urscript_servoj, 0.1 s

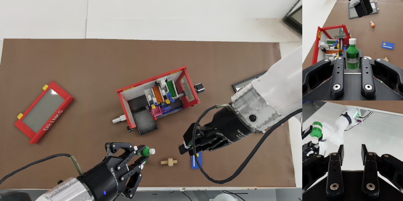R joints 28 0 -14 -88 47 68 28, 384 -85 443, -52 58 -63, -23 -80 -55, 35. L joints -50 -35 5 -130 -15 138 42, 377 35 442, 35 -61 -71, -93 -30 -20, 25. Camera 451 20 890, 14 -2 -99, 0 -100 2
servoj([0.4802, -0.0006, -0.2392, -1.5426, 0.8272, 1.1862, 0.4810]) # right
rq_move(155) # right
servoj([-0.8791, -0.6090, 0.0839, -2.2668, -0.2565, 2.4137, 0.7283]) # left
rq_move(181) # left

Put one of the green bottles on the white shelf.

servoj([0.4990, 0.0224, -0.2150, -1.5688, 1.0257, 1.2209, 0.5655]) # right
servoj([-0.8290, -0.7572, -0.0298, -2.4243, -0.2394, 2.4912, 0.5906]) # left
rq_move(255) # left
